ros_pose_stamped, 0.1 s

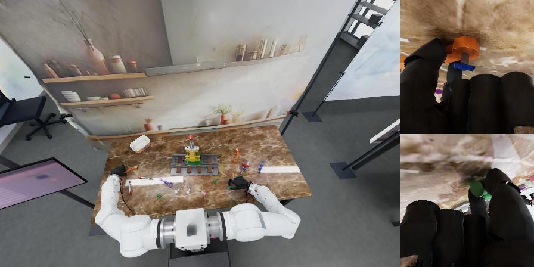R 324 -281 17, -19 87 -45, -98 -22 0, 14, tips 15 -130 204, 19 -154 186, -24 -127 100, -12 -128 91, 9 -120 81. L 530 545 12, 30 -41 -86, 80 60 0, 15, tips -18 131 201, -10 147 189, -28 125 101, -16 123 93, 2 118 87. Camera -116 -40 1262, 62 -4 -79, -9 -100 -2
right_pose: {position: {x: 0.3244, y: -0.2808, z: 0.0166}, orientation: {x: -0.665, y: 0.532, z: 0.407, w: 0.329}}
right_gripper: {position: 0.0143}
right_thumb: {thumb_x: 0.0146, thumb_y: -0.1299, thumb_z: 0.2037}
right_index: {index_x: 0.0189, index_y: -0.1536, index_z: 0.1859}
right_middle: {middle_x: -0.0242, middle_y: -0.1268, middle_z: 0.0998}
right_ring: {ring_x: -0.0124, ring_y: -0.1284, ring_z: 0.0913}
right_little: {little_x: 0.0087, little_y: -0.1199, little_z: 0.0815}
left_pose: {position: {x: 0.5302, y: 0.5453, z: 0.0118}, orientation: {x: 0.433, y: 0.863, z: -0.119, w: 0.232}}
left_gripper: {position: 0.0151}
left_thumb: {thumb_x: -0.0178, thumb_y: 0.1312, thumb_z: 0.2005}
left_index: {index_x: -0.0100, index_y: 0.1473, index_z: 0.1891}
left_middle: {middle_x: -0.0283, middle_y: 0.1252, middle_z: 0.1005}
left_ring: {ring_x: -0.0163, ring_y: 0.1227, ring_z: 0.0928}
left_little: {little_x: 0.0023, little_y: 0.1178, little_z: 0.0865}

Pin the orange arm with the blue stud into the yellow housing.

right_pose: {position: {x: 0.3247, y: -0.2811, z: 0.0167}, orientation: {x: -0.665, y: 0.533, z: 0.408, w: 0.328}}
right_gripper: {position: 0.0000}
right_thumb: {thumb_x: 0.0145, thumb_y: -0.1300, thumb_z: 0.2037}
left_pose: {position: {x: 0.5303, y: 0.5465, z: 0.0121}, orientation: {x: 0.431, y: 0.864, z: -0.118, w: 0.232}}
left_gripper: {position: 0.0000}
left_thumb: {thumb_x: -0.0179, thumb_y: 0.1311, thumb_z: 0.2006}
